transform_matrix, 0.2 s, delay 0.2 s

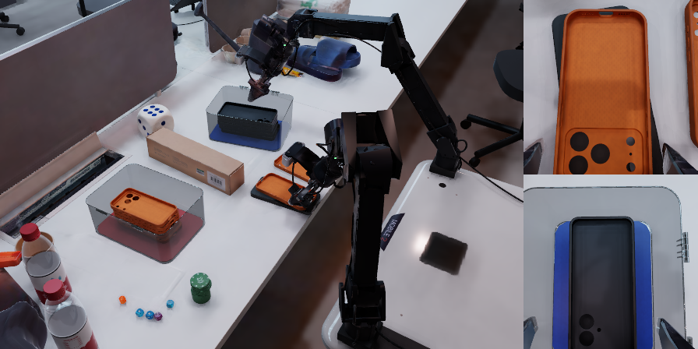R 540 -191 143, 46 13 -88, 25 -97 -1, 88. L 271 27 43, 56 -5 -83, -8 -100 1, 87. Camera -120 866 853, 40 -66 -63, -85 -52 0
right matrix: 0.852 0.252 0.458 0.540 0.218 -0.968 0.128 -0.191 0.475 -0.009 -0.880 0.143; gripper: 0.088
left matrix: 0.828 -0.077 0.556 0.271 -0.059 -0.997 -0.051 0.027 0.558 0.010 -0.830 0.043; gripper: 0.087

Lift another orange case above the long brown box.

right matrix: 0.904 0.220 0.367 0.505 0.126 -0.956 0.265 -0.151 0.409 -0.193 -0.892 0.159; gripper: 0.089
left matrix: 0.829 -0.077 0.554 0.271 -0.060 -0.997 -0.048 0.027 0.556 0.007 -0.831 0.033; gripper: 0.089
